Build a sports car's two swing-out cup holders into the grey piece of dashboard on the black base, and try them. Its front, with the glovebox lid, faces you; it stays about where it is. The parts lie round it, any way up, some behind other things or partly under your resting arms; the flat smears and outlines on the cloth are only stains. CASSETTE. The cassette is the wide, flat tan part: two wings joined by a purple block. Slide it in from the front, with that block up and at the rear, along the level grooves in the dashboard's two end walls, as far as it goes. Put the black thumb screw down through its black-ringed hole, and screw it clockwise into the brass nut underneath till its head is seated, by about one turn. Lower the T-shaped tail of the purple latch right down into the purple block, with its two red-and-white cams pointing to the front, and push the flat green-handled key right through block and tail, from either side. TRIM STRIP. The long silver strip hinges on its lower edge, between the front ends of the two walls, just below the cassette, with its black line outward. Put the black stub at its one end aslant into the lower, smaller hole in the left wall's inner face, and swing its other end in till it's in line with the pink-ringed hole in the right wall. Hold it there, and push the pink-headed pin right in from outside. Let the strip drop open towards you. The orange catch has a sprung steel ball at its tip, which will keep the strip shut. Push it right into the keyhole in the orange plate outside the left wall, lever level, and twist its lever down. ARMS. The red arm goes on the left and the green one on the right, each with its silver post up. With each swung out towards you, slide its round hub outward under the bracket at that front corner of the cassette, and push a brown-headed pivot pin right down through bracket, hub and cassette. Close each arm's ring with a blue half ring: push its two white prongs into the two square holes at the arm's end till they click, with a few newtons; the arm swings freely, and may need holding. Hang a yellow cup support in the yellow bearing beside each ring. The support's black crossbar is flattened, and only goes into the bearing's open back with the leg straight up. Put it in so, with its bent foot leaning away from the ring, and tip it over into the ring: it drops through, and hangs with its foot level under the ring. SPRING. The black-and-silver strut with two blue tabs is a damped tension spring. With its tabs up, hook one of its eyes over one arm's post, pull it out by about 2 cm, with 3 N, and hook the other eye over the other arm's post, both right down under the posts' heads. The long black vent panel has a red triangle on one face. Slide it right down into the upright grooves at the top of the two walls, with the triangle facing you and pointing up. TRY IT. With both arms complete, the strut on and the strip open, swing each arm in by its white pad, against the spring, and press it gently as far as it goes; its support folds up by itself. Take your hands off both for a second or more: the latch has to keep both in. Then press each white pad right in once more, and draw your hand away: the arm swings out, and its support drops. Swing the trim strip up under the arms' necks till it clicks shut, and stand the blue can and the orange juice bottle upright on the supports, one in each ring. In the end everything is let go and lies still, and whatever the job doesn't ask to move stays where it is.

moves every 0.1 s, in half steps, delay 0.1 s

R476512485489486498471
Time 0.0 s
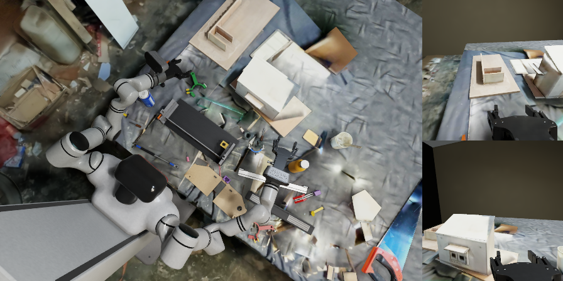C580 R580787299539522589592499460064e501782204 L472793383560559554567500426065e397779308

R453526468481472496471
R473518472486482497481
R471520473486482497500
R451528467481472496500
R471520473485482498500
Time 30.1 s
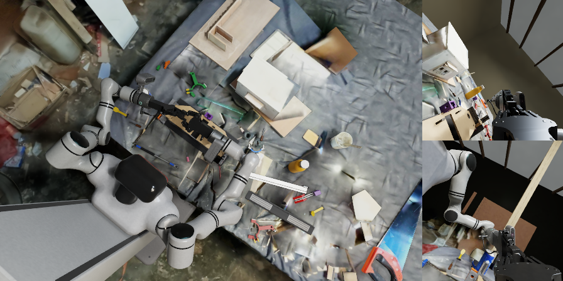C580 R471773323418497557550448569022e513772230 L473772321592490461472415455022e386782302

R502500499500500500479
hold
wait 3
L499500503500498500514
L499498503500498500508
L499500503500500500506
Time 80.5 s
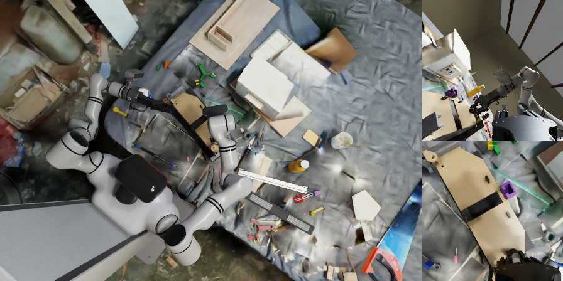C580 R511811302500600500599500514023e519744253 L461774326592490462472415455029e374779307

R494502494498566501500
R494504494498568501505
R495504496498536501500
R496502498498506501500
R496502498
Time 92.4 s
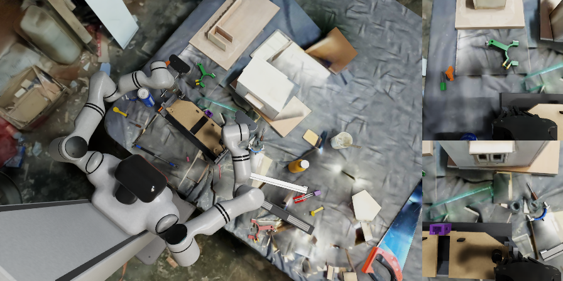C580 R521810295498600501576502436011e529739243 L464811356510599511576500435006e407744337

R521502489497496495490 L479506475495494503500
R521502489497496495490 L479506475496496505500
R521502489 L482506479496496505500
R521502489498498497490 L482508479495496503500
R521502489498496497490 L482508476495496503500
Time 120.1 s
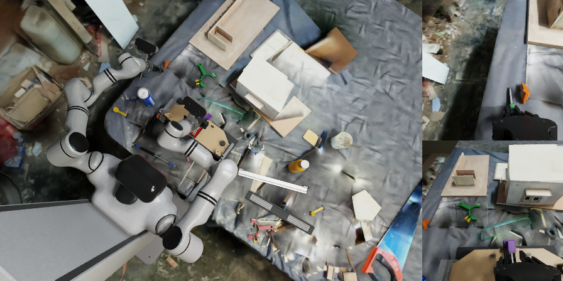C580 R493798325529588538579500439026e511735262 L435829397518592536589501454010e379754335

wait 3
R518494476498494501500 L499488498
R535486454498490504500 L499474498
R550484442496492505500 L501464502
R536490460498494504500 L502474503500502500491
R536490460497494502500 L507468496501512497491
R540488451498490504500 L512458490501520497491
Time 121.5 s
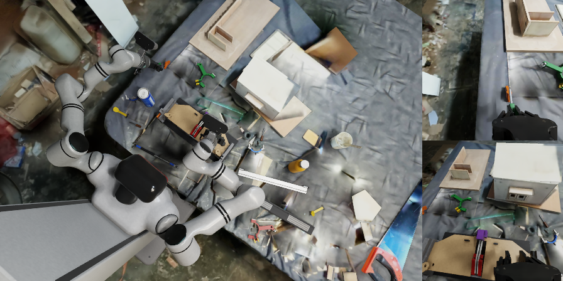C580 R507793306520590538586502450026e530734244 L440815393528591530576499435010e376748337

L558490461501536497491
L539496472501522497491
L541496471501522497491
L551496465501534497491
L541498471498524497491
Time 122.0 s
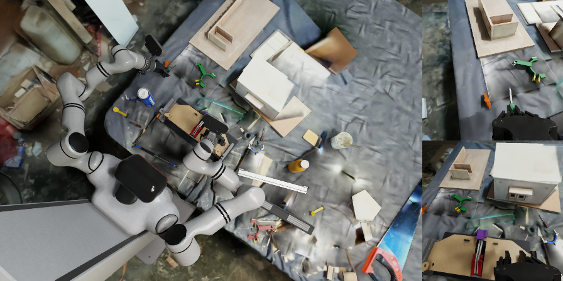C580 R507793306520590538586502450026e530734244 L451812385537590522554499416010e378747338

L539498472499522498491
L552498462501532497491
L544496469500522496491
L541496471501522497491
L550498463502534499491
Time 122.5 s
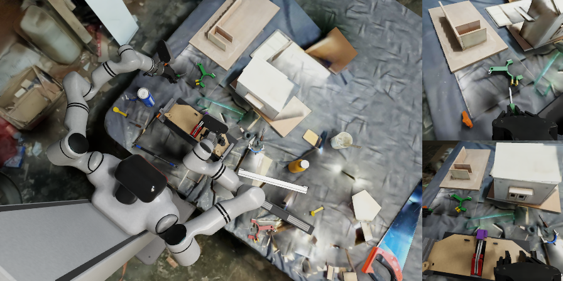C580 R507793306520590538586502450026e530734244 L462812378543589513534498406010e383747339

L542496469499524498491
L540496470498522497491
L550498463501532497491e546502497
L542496469499522498491e537504498
L539496468499524498491
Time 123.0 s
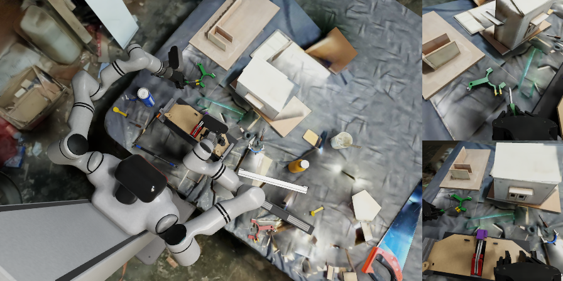C580 R507793306520590538586502450026e530734244 L473811370546589502509498400010e391746339

L543496460501534497491
L549492447500538496491
L539494446498540497491
L523498447499540498491
L517496444501538497491
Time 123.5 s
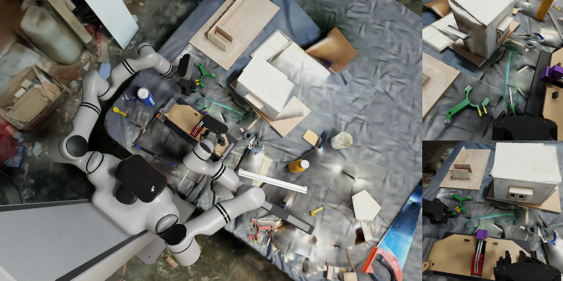C580 R507793306520590538586502450026e530734244 L482811359546588488477499403010e401745339

L506496446499534498491
L500498455499530498491
L498498463499524498491
L498500478499512498491
L498500482499510498491
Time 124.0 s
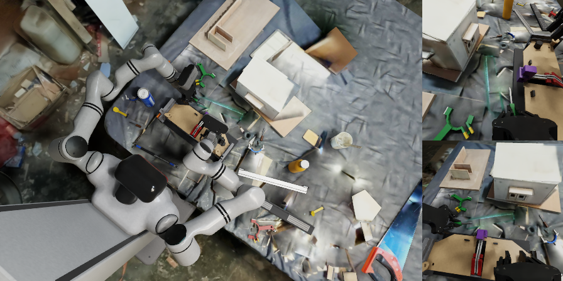C580 R507793306520590538586502450026e530734244 L483810349543587476452499412010e404744338

L498500482500512500491
L499500479500512500491
L500498481499512498491
L498500482499512498491
L499498484500510500491
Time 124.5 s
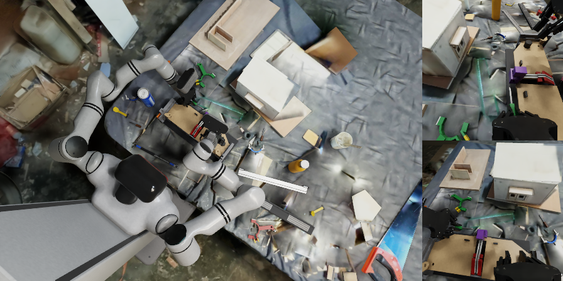C580 R507793306520590538586502450026e530734244 L482810345541587472444500417010e405744338

L501498483500510500491
L501498490500506500491
L500500496
hold
hold
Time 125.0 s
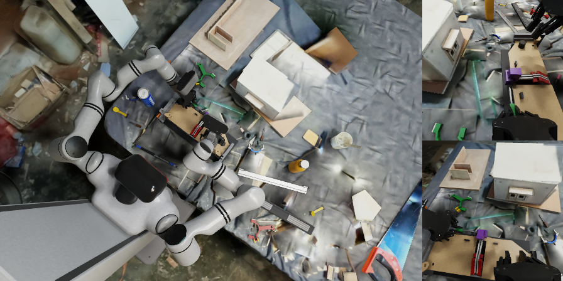C580 R507793306520590538586502450026e530734244 L482810343540587470440500420010e406744338

L508500490
L515500486501502502491
L515500486
L512500490
L512500492
L512500492
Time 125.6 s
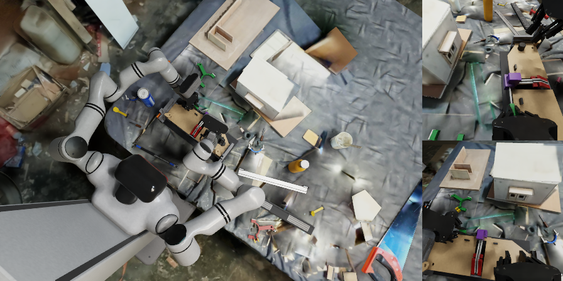C580 R507793306520590538586502450026e530734244 L484810340539587470439500421010e408744337

L512500492
L511500491
L511500491
L506500494
hold
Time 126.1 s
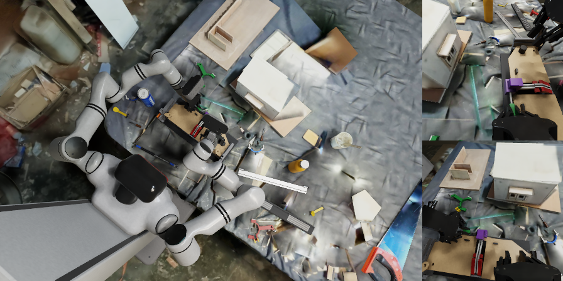C580 R507793306520590538586502450026e530734244 L487810338539587470439500421010e410744337

hold
hold
L507500496
L514500489
L516500488
L514500489
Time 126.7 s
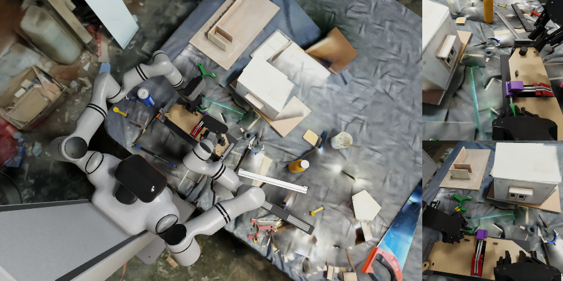C580 R507793306520590538586502450026e530734244 L489810337539587470439500421010e411744336

L511500491
L511500491
L512500490
L512500490
L507500493
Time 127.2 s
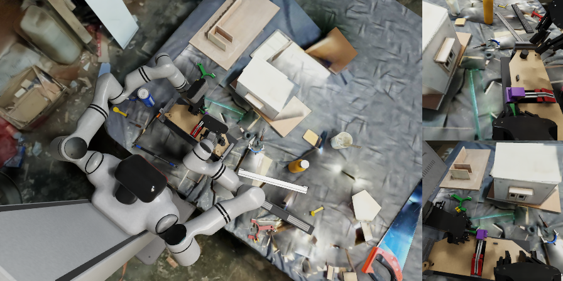C580 R507793306520590538586502450026e530734244 L491810335539587470439500421010e413744335

L506500494
L503500498
L503500498
L503500498
L503500498
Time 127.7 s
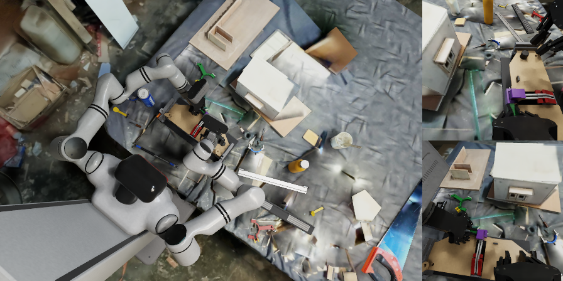C580 R507793306520590538586502450026e530734244 L492810335538587470439500421010e413744335

L503500498
L503500498
L503500498
L503500498
L503500498
L503500498
L503500498
L503500498501500497514
L503500498501500497509
L502500496499500498506
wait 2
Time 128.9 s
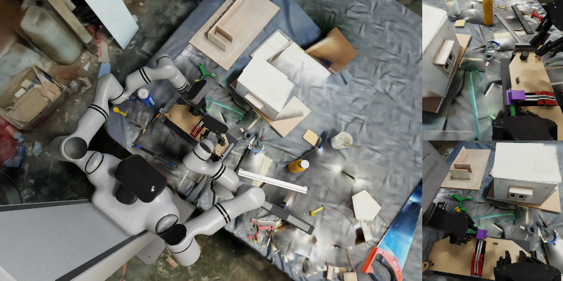C580 R507793306520590538586502450026e530734243 L492810334539587470439501421018e413744335

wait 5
L489478509
L480458517
R519496478498496501500 L481454496504508502500
R540492458498494504500 L480462465508516505500
R543494460 L486474464508516505500
R541494460499498503500 L482478461510518505500
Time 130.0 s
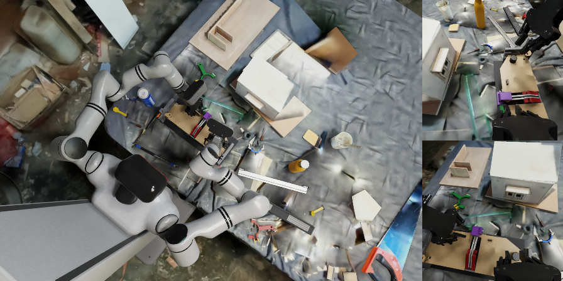C580 R512792301517591538588503452026e534734237 L488801330535588470433501425018e411741337

R540492455499492503500 L481476448512522507500
R542494459 L486478452510520505500
R541494457498498501500 L486484452510520505500
R545490452498494504500 L482488443512524507500
R541492457 L486492452508520505500
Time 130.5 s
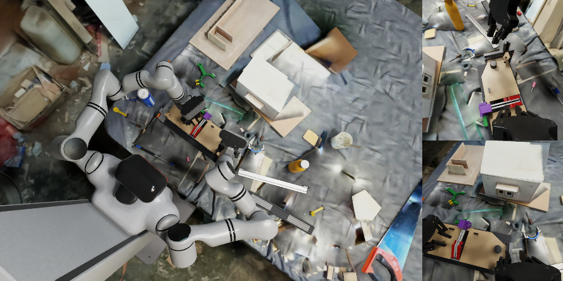C580 R522790291513591538591504458026e540733222 L483797318525593472421503439018e413739337

R522498479 L488506451508520505505
R504502495 L482520443512522507505
L487518454508518505500
L490528462508516505500
L487542458510518505500
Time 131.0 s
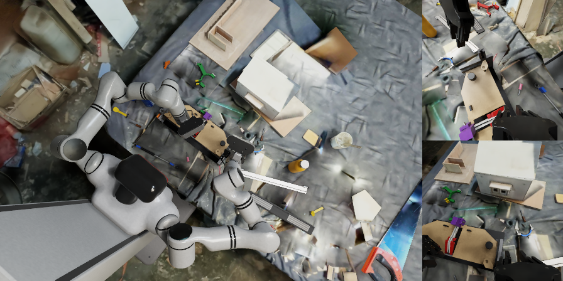C580 R526789286513592537590505458026e541732214 L480800305516595475412503453022e418740334

L487542454508518505500
L490542459508516505500e520532475
L489546457508518505500e520534473
L488548455508518505500
L493530474506510501500
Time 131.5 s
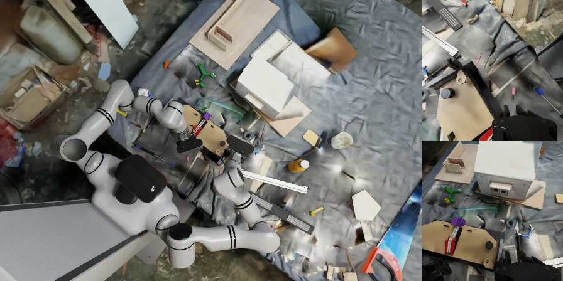C580 R526789287513592538591505458026e541732214 L476811294508598480405501468022e423746329

L496522479503508501500
L495524482504508502500
L494524480504508502500
L498518485503506501500
L500514488503506501500
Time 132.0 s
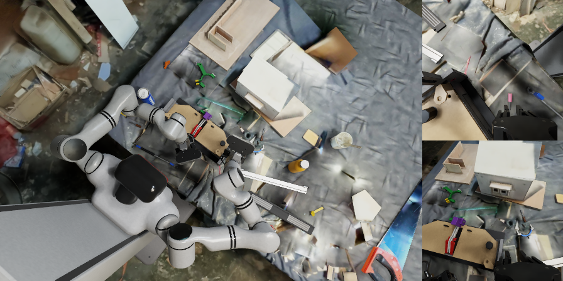C580 R526789287513592538591505458026e541732214 L474817288505598483403500476022e425749325

L499512491
L499510491503504501500
L499510491
L499510491503504501500
L500510493
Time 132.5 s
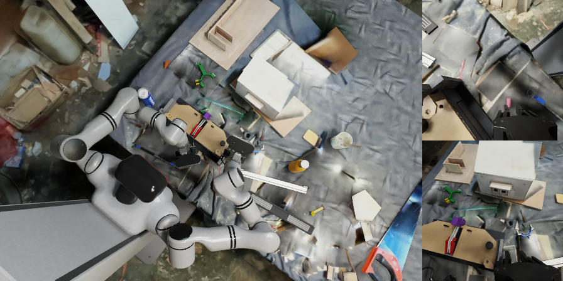C580 R526789287513592538591505458026e541732214 L473820285503599484402500479022e426750324

L501506497
hold
Le502490503
Le502490503
L502498503
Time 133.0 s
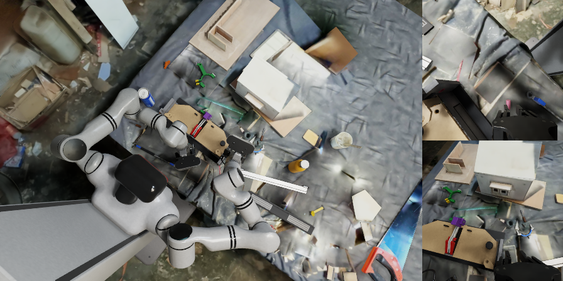C580 R526789287513592538591505458026e541732214 L473822284503599484402500480022e427750323

hold
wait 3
L502516499
L501528497503498501500
L498526497
L500522496
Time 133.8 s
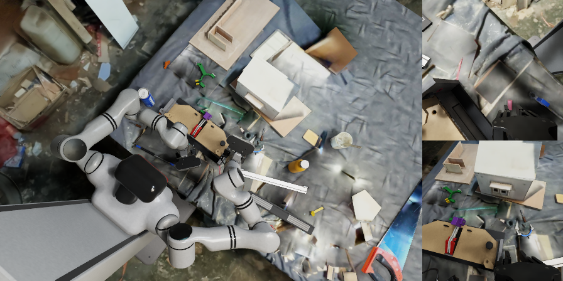C580 R526789287512592538591505458026e541732214 L473824284503599486402500479022e427751323

L501520497
L499518498
L499512498
L500512500e500492504
L502514499e502490503
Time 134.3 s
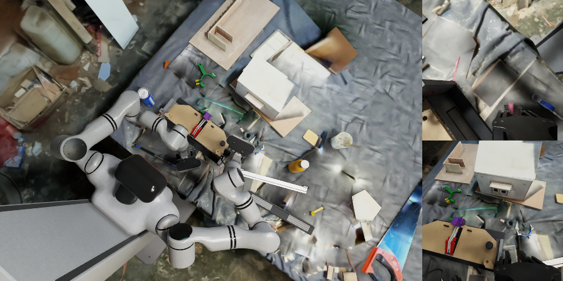C580 R526789287512592538591505458026e541732214 L473829283503599486402500479022e426753322

L503514501
L502510499
L499506498
hold
L500502500500500500477
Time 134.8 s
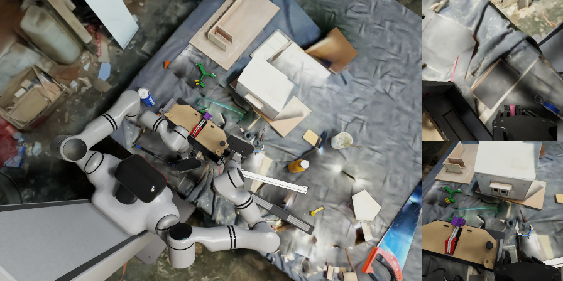C580 R526789287513592538591505458026e541732214 L473831283503599486402500479022e426752322

L500502500500500500477
L500502500500500500488
L501502502500500500490
L501502502500500500490
L500502500500500500490
R512490478499494503500 L500486500
R525484461498488504500 L500476500500498500490
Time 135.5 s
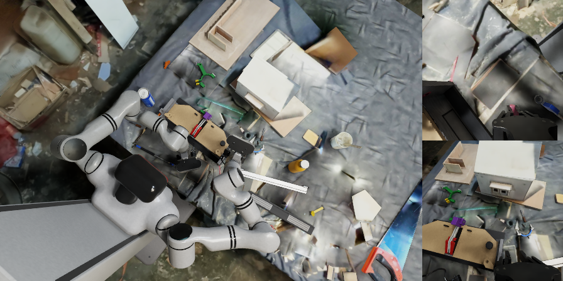C580 R526789286512592538591505460026e541732213 L473831283503599486402500479010e426752322

R530486455496492505500 L503472501
R518494472 L501484502
R507498488 L504490500500486500490
L506490498500474500490
L509492499502470499490
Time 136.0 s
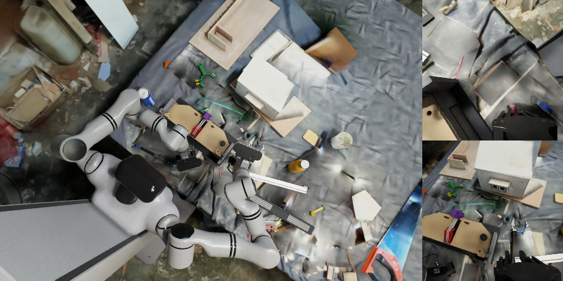C580 R530787279507593537593507465026e541731204 L474826283504599486404499471010e427750323

L508496497500466500490
L508498495499466498490
L508498497499466498490e501496502
L508498497500466500490e503494501
L509498499502466499490
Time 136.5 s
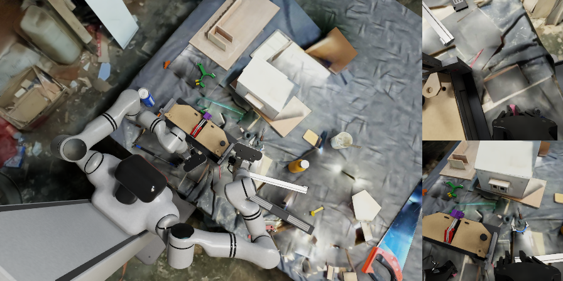C580 R530786279507593537593507464026e542730204 L476825282509599488421499439010e427751322

L510498496502466499490
L508498495500466500490
L510496496499466498490
L508496495499466498490
L507498496500466500490e510494496
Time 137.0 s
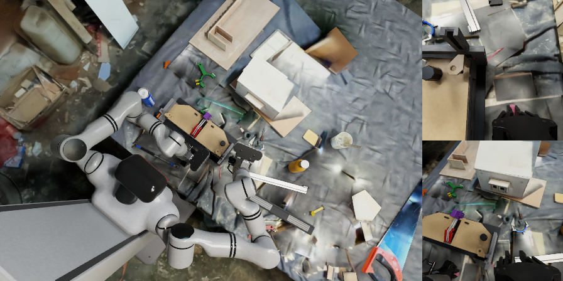C580 R530786279507593537593507464026e542730204 L478824281512599491443500418010e428752321

L507498496500466500490e511490495
L510496496502466499490
L511498498502466499490
L508498495500468500490
L510498496500466500490
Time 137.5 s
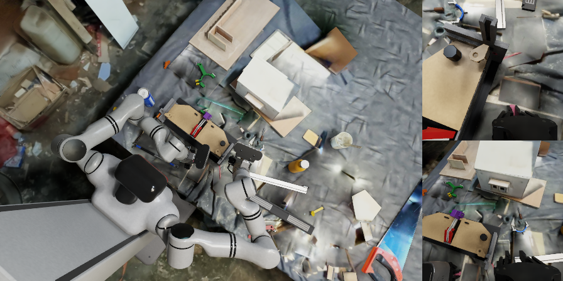C580 R530786279507593537593507464026e542730204 L480824280514599496473500404010e430751319

L506498498500482500490e509490499
Le503486505
hold
hold
hold
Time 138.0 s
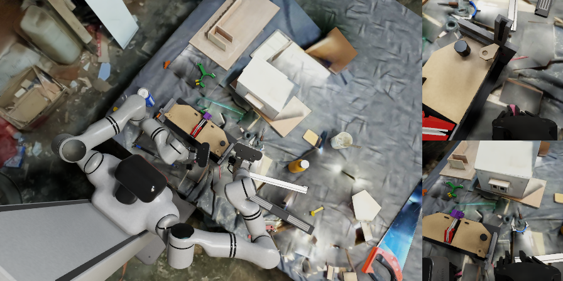C580 R530786279507593537593507464026e542730204 L481824280515599498484500401010e432751318

hold
L500512500
L499522498
L499522498
L499518498501500502490e504492502
L500516500e507486503
L503512501
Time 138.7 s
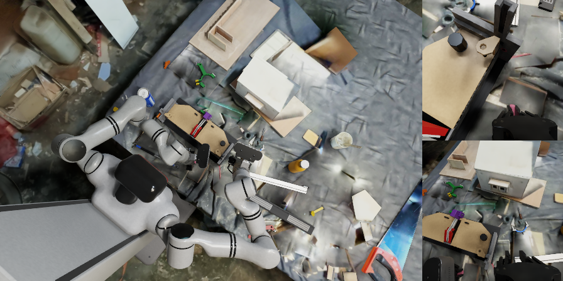C580 R530786279507593537593507464026e542730204 L481828280514599498484500401010e432751318

L501512502
L500514500
L500512500
L499506498e505488504
L500502500e505486504
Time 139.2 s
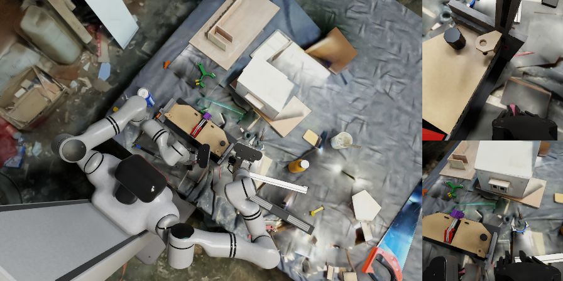C580 R530786279507593537593507464026e542730204 L481831280514599498485501401010e432751318

L500500500
hold
L500500500500500500514
L500500500500500500510
L500500500500500500507
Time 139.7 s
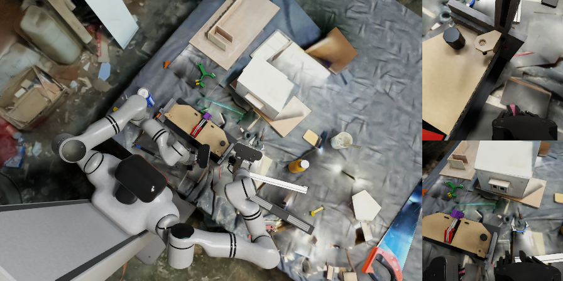C580 R530786279507593537593507464026e542730204 L481831280514599498484501401015e432749318

hold
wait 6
L497486499
L496472500
R513512494496484498513 L498464501
R525524487494468494513 L497464502
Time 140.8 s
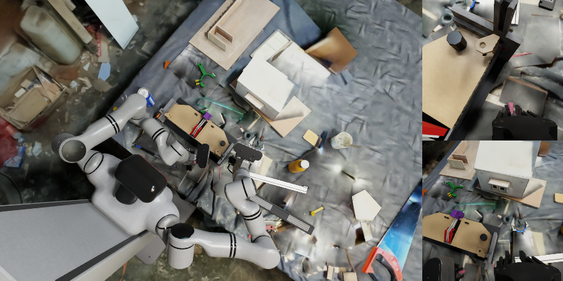C580 R530787279507593537594506467029e541731204 L480828280514599498485500401019e432748319

R530530481493468493508 L498478501
R529530479491468494500 L498494501e504482507
R530530481491466494500 L500498500e503482505
R529530482492466495500
R526530481492466495500
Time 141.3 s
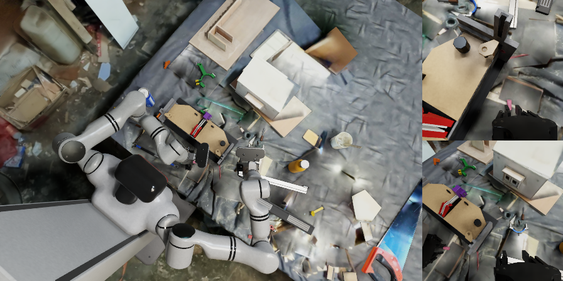C580 R538793275502595532600498500039e541733200 L480824280514599498484500401019e433744320

R526530481492466495500
R524530482494466494500
R525530484494468494500
R527532483491466494500
R530530483491466494500
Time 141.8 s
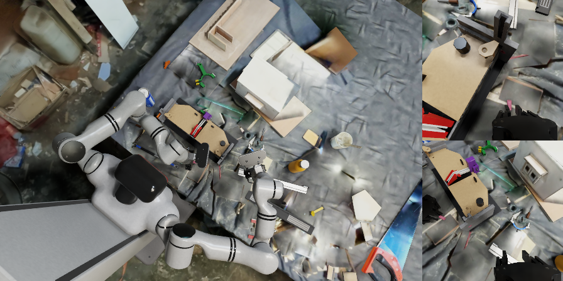C580 R546801270498597526594493534039e540734199 L480824280514599498484501401019e433744320

R528528484493466493500 Le502486503
R528530484493466493500 Le502486503
R528530484493466493500
R528528484493464493500
R528528484493464493500
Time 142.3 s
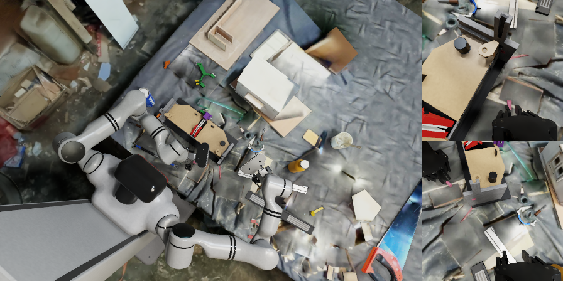C580 R553808266498598518577490563039e540735201 L480824280514599498484501401019e434742321

R528528484493466493500
R528530484493466493500
R528530484493464493500
R525526487494468494500
R522522490494474494500
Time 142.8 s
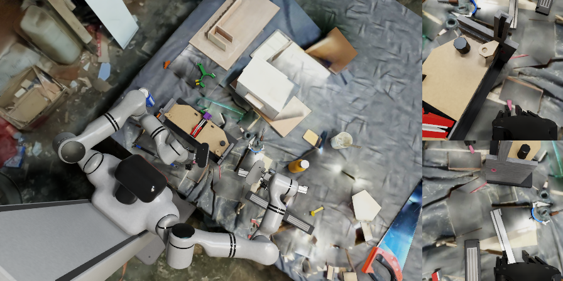C580 R561815261499599511550490586039e541736203 L480824280514599498484501401019e434742321

R517518494495478496500
R508512497496488498500 Le502488503
R507510496496492498500 Le502488503
R508510495498488497500
R510512494498488497500
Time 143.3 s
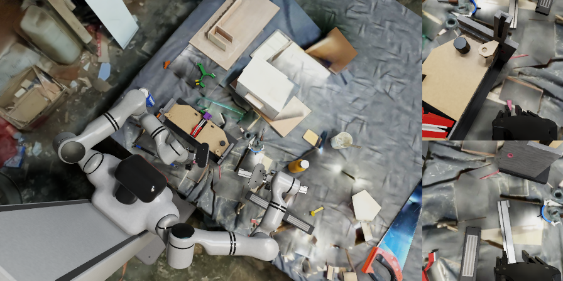C580 R564818259501600508536492593039e541736206 L480824280514599498484501401019e434741321

R508512495497488499500
R508512495496488498500
R508510497498488497500
R503508498499492498500
R501504497
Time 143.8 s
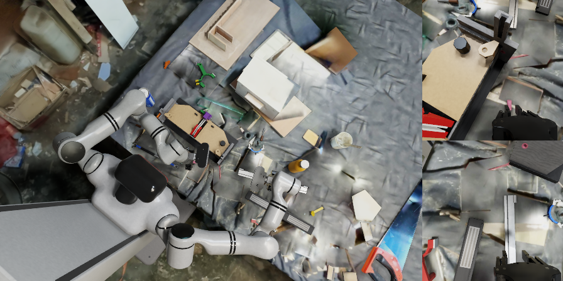C580 R567821258502600507526493596039e540737207 L480824280514599498484501401019e434741321

hold
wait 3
R501520502
R500532504
R498526504
R499522503
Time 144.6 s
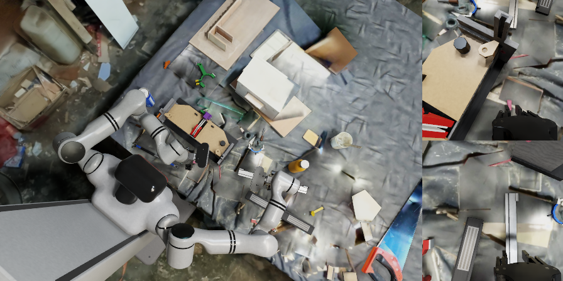C580 R567824259502600506526493596039e540739207 L480824280514599498484501401019e434741321

R501522502
R500520500
R498510501
R500510500
R500514500
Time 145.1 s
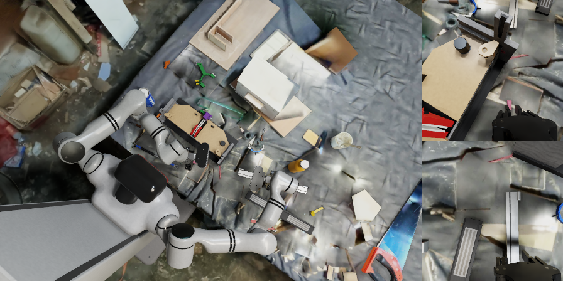C580 R567829259502600506526493596039e539741208 L480824280514599498484501401019e434741321

R500516500
R500512500
R500506500
hold
R500504500498502501461
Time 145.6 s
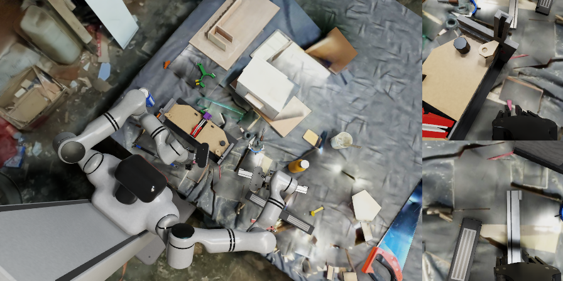C580 R567831259502600506526493596039e539742209 L480824280514599498484501401019e434741321

R500506500498502501461
R499502503500500500475
R498502501500500500474
R498502501500500500474
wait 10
R498488501 L512478516500500500514
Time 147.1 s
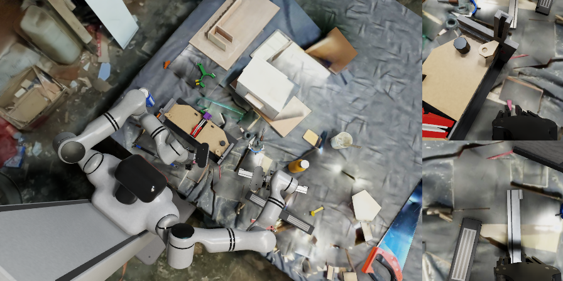C580 R567831259502600506527494596027e539742209 L480824280514599498484501401019e434740321

R498472501 L527456530500500500514
R501462502 L534446538500498500509
R503474505 L532446534
R502488503 L533444536
R501494502 L532446534
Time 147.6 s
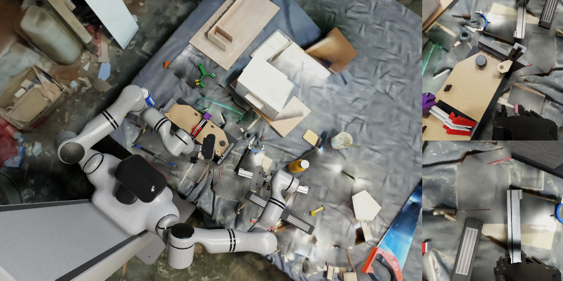C580 R567827259502600505527495596027e540740209 L486813287513599498485500401032e435733322

R501496502 L530446536
R501496502 L532446534
R500496504 L532446534
R500496504 L530446533
R501496502 L532444534
